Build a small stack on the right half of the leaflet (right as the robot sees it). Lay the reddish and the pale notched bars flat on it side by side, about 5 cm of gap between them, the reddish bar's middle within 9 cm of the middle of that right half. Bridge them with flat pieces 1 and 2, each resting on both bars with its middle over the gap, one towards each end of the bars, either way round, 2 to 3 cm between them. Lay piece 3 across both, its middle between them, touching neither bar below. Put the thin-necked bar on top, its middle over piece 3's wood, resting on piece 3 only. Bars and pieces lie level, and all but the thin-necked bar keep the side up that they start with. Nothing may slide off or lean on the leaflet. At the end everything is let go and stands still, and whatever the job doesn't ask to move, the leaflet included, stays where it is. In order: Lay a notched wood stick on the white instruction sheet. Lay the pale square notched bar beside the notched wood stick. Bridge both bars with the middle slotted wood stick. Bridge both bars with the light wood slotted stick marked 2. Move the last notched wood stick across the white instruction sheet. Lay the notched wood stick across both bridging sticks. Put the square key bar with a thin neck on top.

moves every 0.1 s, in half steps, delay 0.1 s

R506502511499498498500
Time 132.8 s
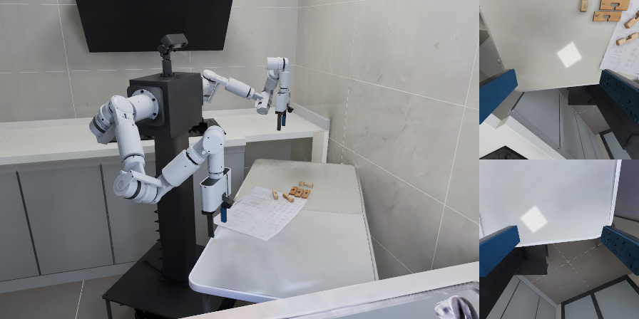C520 R481660521501600500466500406094e430622509 L554626717498600501466500406094e537590762

R511506519499498496500
R528510541497494492500
R539512560495490487500e512496509
R554516585496484482500e516498515
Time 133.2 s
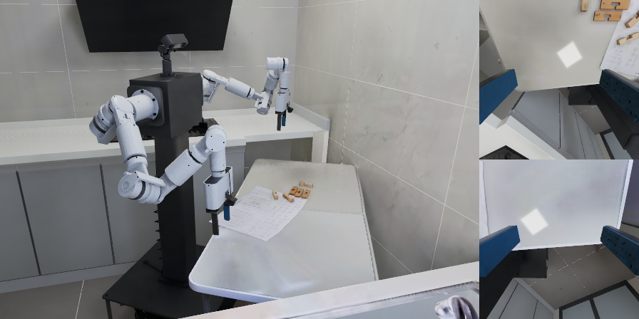C520 R487662530507600498471500404094e433623512 L554626717498600501466500406094e537590762

R566518600495480481500
R569518609496480476500
R570520613496480476500
R573520614498480477500e528514554
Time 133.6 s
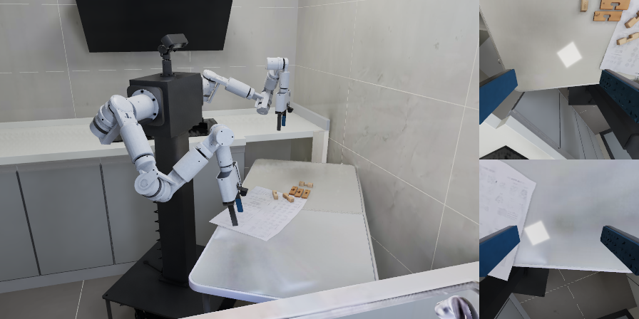C520 R504666555527596497489500401094e439626523 L554626717498600500466500406094e537590762

R573520614498480477500e525512551
R570520611498480477500
R570518613500480477500
R570518613502480476500
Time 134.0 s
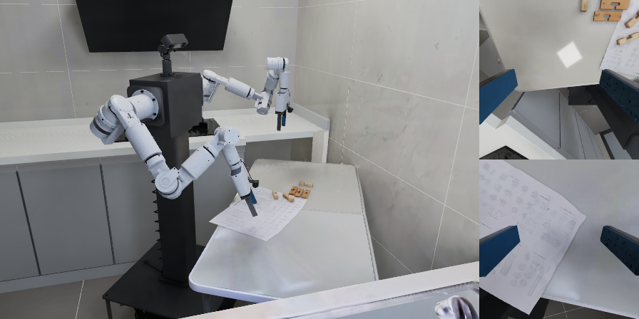C520 R520669580545589502505500400094e443629535 L554626717498600500466500406094e537590762

R571520615502480476500
R570522613502480476500
R569520613505480477500
R569520613506480476500
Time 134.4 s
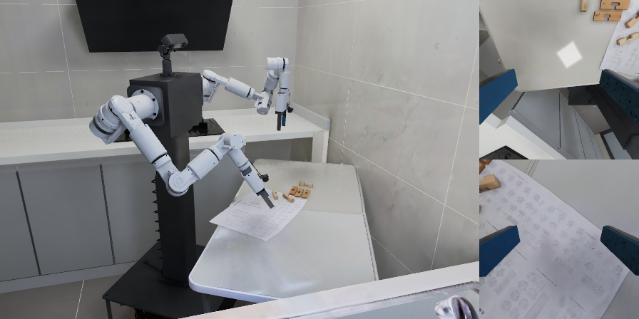C520 R536673605559579512521500402094e445632549 L554626717498600500466500406094e537590762

R570520613506478476500
R569520613507478478500
R569518613507480478500
R562516601508484480500
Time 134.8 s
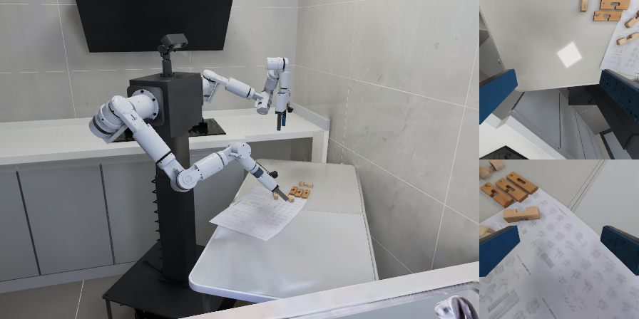C520 R550677627568569525535499406094e446633559 L554626717498600500466500406094e537590762

R553514589509484484500
R539516567507488489500
R526518544506494494500
R513518523
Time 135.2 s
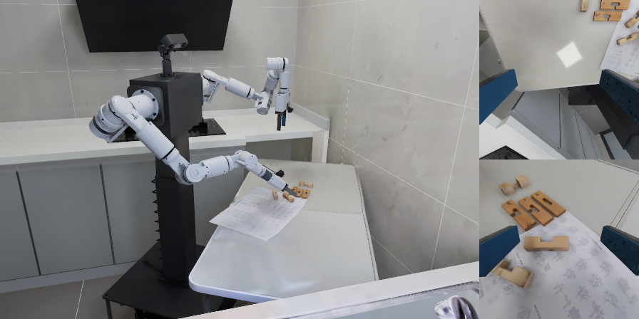C520 R559681642571561535544500410094e449631569 L554626717498600500466500406094e537590762

R503520508
R500518500
R499516498
R499510498e504496494
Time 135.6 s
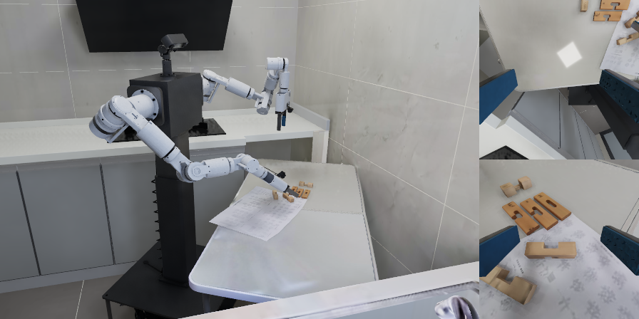C520 R560683643572560535544500410094e449630571 L554626717498600500466500406094e537590762

R499504498e504496492
R499504498
R499504498
hold
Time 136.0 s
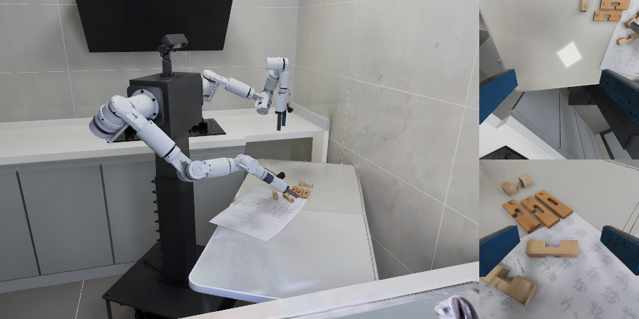C520 R560684643572560535544500410094e449629571 L554626717498600500466500406094e537590762

R497504499
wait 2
R499506503
R498510507
R498514511
R497518514
R495522510
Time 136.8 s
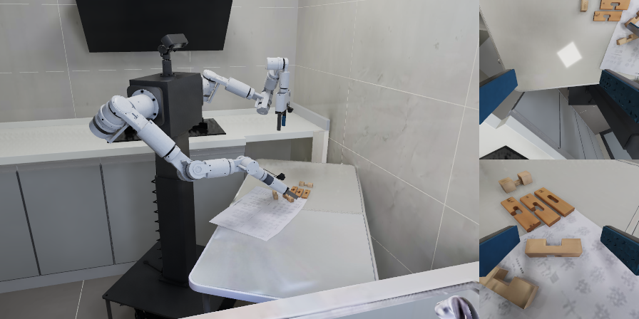C520 R559687645572560535544500410094e449629572 L554626717498600500466500406094e537590762

R497522503
R499516503
R501512502
R500506500499498498463
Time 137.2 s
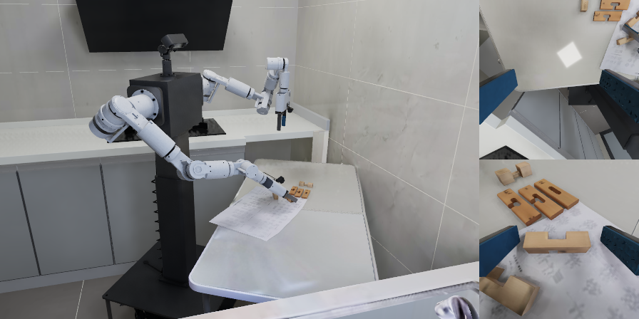C520 R559690645572560535544500410094e449630574 L554626717498600500466500406094e537590762

R500500500499500498463
R500500500500500500473
R498502501500500500487
R500500500500500500489
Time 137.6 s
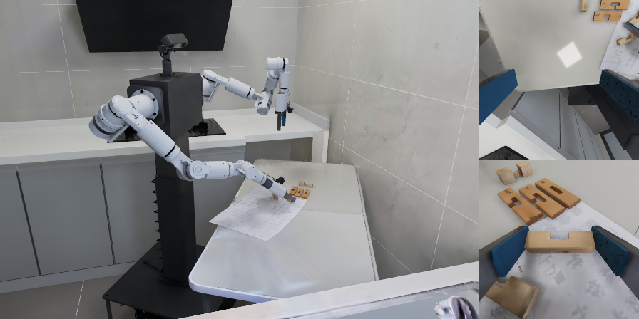C520 R559690646572560535544500410069e449630574 L554626717498600500466500406094e537590762

R500500500500500500489
R498500501498500501489
R498490501
R500480500
